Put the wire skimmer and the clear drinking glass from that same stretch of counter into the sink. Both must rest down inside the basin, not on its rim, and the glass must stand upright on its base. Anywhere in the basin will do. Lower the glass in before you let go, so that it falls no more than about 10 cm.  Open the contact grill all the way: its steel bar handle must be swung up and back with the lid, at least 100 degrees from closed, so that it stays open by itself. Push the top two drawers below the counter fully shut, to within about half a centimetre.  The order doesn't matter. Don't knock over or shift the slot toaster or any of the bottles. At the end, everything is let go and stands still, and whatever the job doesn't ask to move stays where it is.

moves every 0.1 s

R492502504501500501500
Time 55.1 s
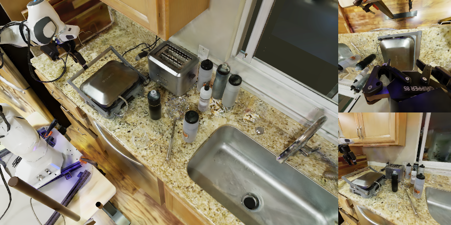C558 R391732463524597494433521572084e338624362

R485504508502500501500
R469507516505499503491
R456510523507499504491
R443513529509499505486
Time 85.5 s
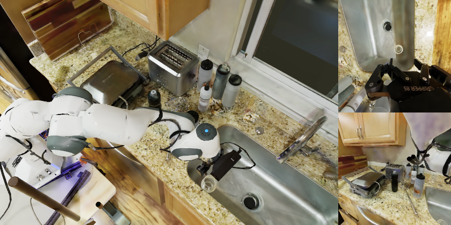C558 R545774346518598499426513434072e422667347

R439481513516525500487
R439486514516525499493
R440491515516525500488
R442494516515525501493
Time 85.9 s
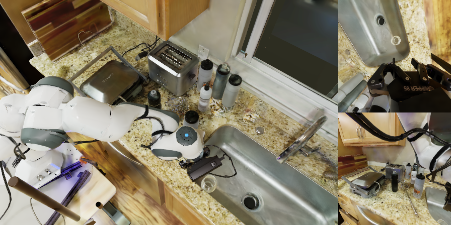C558 R526771352518598512411521460055e410651345

R446498518515525502490
R450501520515525503495
R455506522515525505493
R459511523514524507500
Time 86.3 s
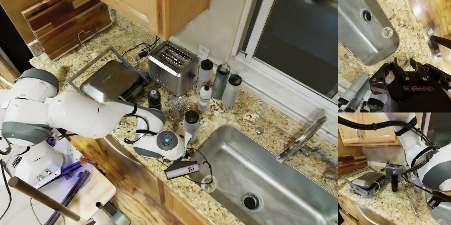C558 R509774358516596522403520486045e403644345

R465517525514523509495
R471522527514522510500
R480524526513520510500
R488524524511517510500
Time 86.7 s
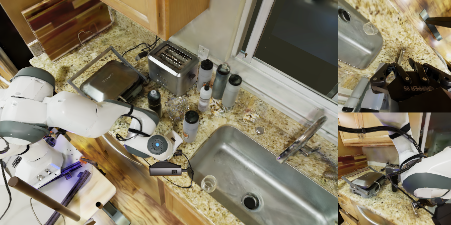C558 R495782366509595530401507508041e402643345

R498520520510514508500
R505517517509511506500
R512510512507507503500
R515504508505505501500
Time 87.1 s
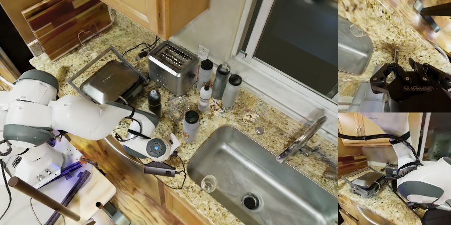C558 R490787370505594534401499517041e403645344

R518500505504503499500
R520497504504503499500
R520497504503502498500
R520497504503502498500
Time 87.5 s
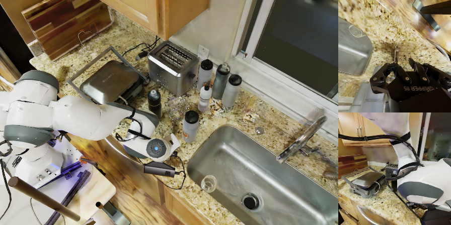C558 R491787371505593535402499518041e404645344

R518498504503502498500
R515499503
R509501501
R505501501
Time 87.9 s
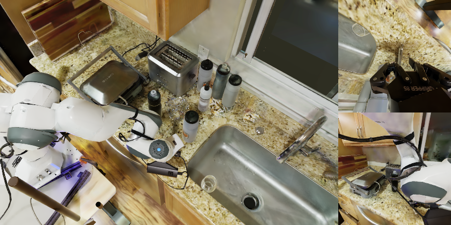C558 R495787371508593537402500521041e405647344

hold
hold
R498499500
R497499499
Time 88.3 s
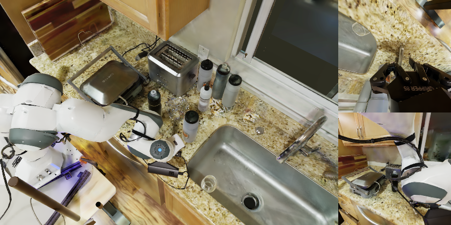C558 R496787372508592537402500520041e406647343

R497499499
R497499498
R497499498
R497499498
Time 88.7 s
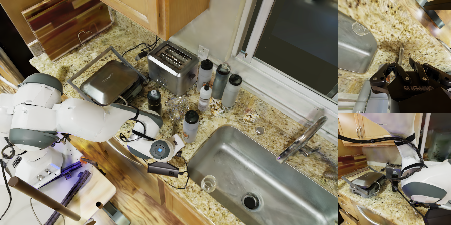C558 R495787372507592538402500520041e406647343

R497499498
R497499498
R498499498
R498498499
R498498499
R498498500
R498498499
R498499500
hold
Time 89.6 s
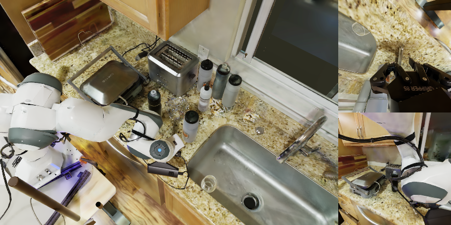C558 R495787371507593537402500520041e405647344

hold
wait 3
R501506502
R502512504
R503519506
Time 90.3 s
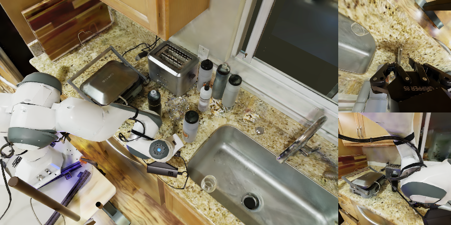C558 R494788372507593537402499519041e406647344

R505526508
R507531509
R510534509
R512532508
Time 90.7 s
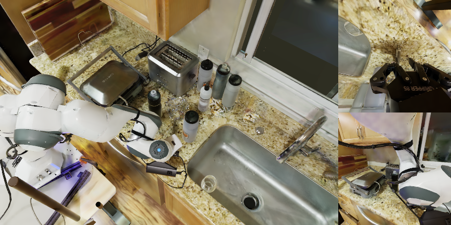C558 R492792374505593537402498519041e408649344

R514529506
R515521504
R515515502
R514512501
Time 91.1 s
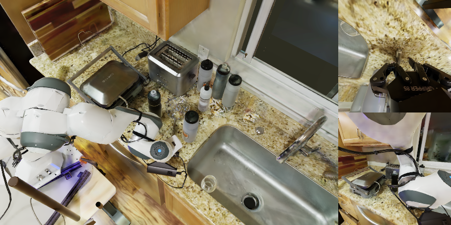C558 R493797375505592538402498519041e411652344

R513511501
R512511501499499498460
R510510501500499498460
R507507500500499499460
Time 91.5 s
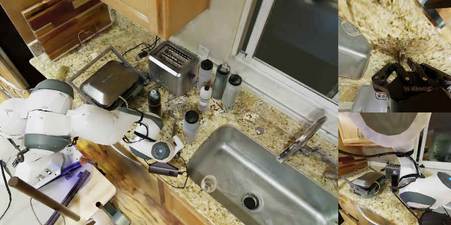C558 R495799376506592537402499519025e412654343

R504504499500500499470
R502501499500500500479
R499500499500500500482
R498500499500500500482
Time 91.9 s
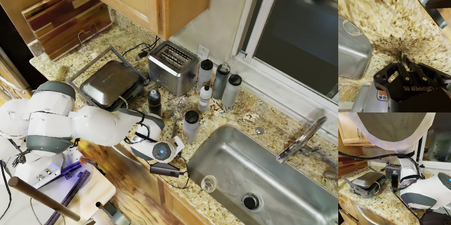C558 R496800375507592537402500519018e413655343

R498500499500500500482
R498500499
R498500500
R498500500
R498500500
R498500500
R498500500
R498500500
R498500500
R498500501
R498500501
R498500501
R498500501
R498500501
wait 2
R499491501
R499482501
